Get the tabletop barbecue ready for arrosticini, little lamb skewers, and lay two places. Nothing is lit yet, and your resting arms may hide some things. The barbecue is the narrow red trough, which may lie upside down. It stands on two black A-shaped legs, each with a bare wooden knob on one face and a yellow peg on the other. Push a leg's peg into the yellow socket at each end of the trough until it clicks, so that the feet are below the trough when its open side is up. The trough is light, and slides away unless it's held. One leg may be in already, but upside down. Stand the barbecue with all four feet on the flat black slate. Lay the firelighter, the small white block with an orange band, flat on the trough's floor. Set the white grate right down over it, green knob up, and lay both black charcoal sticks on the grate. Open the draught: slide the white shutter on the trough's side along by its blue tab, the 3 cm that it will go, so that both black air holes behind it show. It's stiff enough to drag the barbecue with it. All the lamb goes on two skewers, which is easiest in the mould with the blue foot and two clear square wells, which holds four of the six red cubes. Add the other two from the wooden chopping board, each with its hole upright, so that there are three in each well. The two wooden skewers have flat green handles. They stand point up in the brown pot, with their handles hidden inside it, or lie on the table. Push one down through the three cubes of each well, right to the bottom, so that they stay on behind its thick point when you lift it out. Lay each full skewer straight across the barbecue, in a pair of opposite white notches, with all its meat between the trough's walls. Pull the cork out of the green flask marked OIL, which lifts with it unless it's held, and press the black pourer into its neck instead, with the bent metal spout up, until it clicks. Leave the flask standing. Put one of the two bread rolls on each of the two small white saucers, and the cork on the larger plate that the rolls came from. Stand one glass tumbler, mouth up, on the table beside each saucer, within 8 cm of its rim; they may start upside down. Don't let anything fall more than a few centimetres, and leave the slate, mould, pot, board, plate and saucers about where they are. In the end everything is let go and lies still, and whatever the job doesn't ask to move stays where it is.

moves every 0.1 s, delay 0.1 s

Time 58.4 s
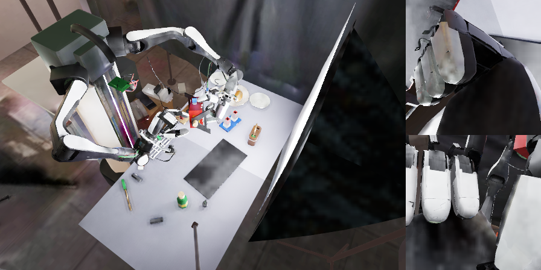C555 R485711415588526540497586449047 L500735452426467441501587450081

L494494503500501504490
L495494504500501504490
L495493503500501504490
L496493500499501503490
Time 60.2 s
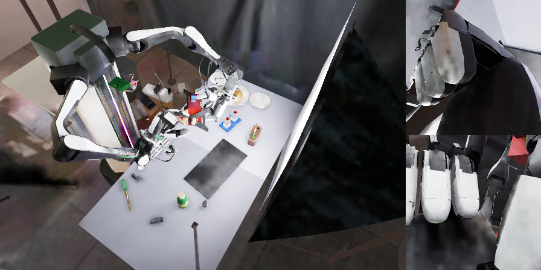C555 R486711415588526540498586449047 L498734454427464442495587451081

R508504505
R506503504
R507502504501499501500
R507502505
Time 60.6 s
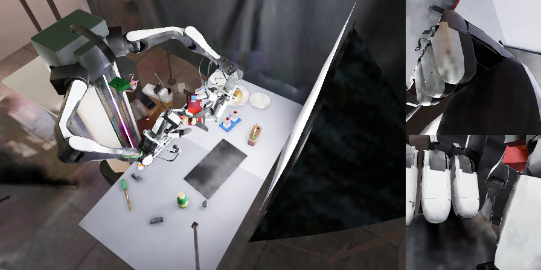C555 R490712417587525542498587451047 L498734454427464442495587451081

R507502505
R507503505501499500500
R507503504
R504502502
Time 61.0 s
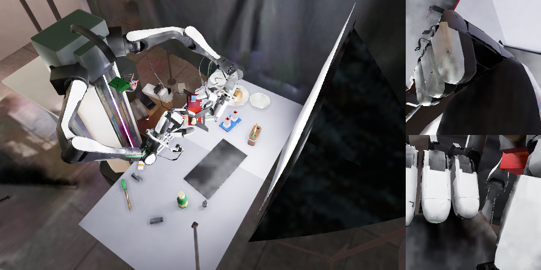C555 R492713418587525543498588452047 L498734454427464442495587451081

R501501502
hold
hold
R500500501500499500460
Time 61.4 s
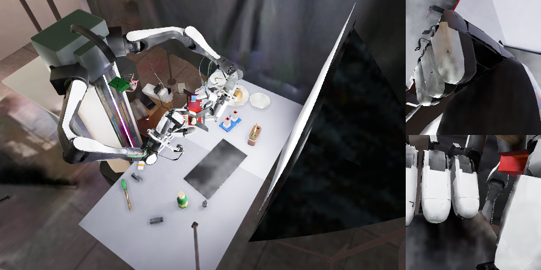C555 R493713418587525543498588452047 L498734454427464442495587451081

R500501501500499500460
R501500500500500500469
R500500500500500501486
R500500500500500500486
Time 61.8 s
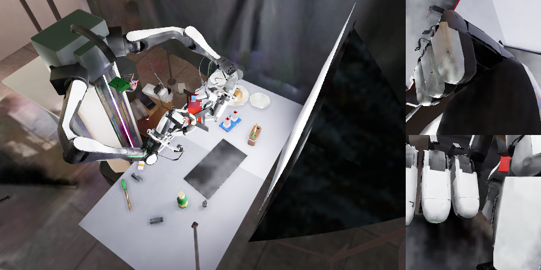C555 R493713418587525543499588452018 L498734454427464442495587451081

R500501500500500500486
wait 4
R500498497
R500497494
R499496492
R499495492
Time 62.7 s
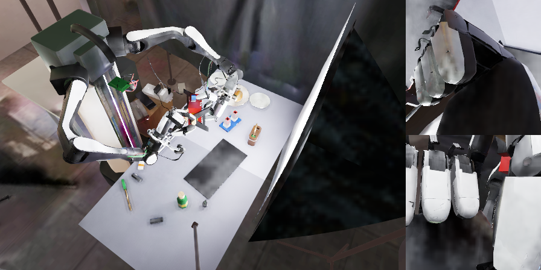C555 R493713418586525544498588453018 L498734454427464442495587451081

R500494490
R500493489
R500492486
R500491483
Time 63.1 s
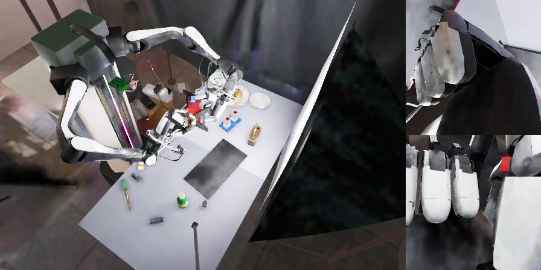C555 R492712417585526546498588453018 L498733453427463443494587451081

R500491483499502498490
R500492486
R500493489
R500495492
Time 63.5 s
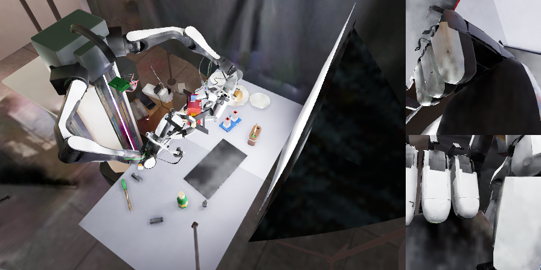C555 R493710412586526544498588453018 L498733454427463443495587451081

R500496495
R500497497
R500498498
R499498498
R499498498
R500498498
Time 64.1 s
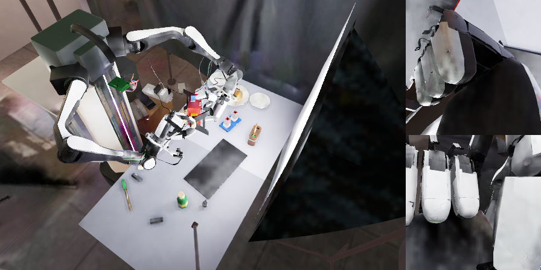C555 R493709411586525544498588452018 L498733454427463443495587451081

hold
hold
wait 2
R499506495498507503490 L502504492500500494490
R498512489495514506490 L504508485499501488490
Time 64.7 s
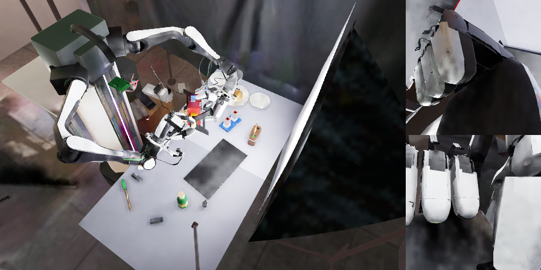C555 R493709410587525542498588452018 L498734454426464442496587452081

R494516487498516511490 L506510482499501484490
R492517487501515513490 L506510481499501484490
R491516487503514513490 L506510481499501484490
R491516487504514513490 L507509482499501484490
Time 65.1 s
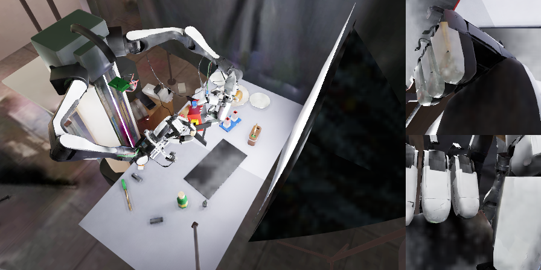C555 R492714404590537521476585453018 L502738448421480442514586451081

R492517488505514513490 L506509482499501483490
R492517489506514512490 L506508482499501483490
R493517490507513512490 L506507482499501483490
R493516490508513512490 L506507482499501483490
